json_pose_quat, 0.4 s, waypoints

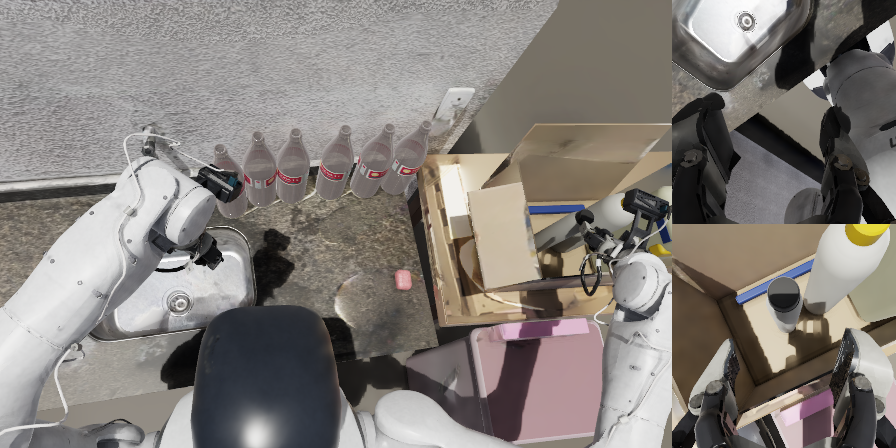R 344 -704 373, 65 -32 -69, -44 -90 0, 75. L 332 102 404, 1 -1 -100, -58 -81 0, 65. Camera 102 -21 1194, 32 -15 -94, -8 -99 13
{"right": {"position": [0.344, -0.704, 0.373], "rotation": [0.088, 0.896, -0.207, 0.383], "gripper": 0.075}, "left": {"position": [0.332, 0.102, 0.404], "rotation": [0.002, 0.952, -0.305, 0.008], "gripper": 0.065}}

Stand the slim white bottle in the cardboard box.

{"done": true}
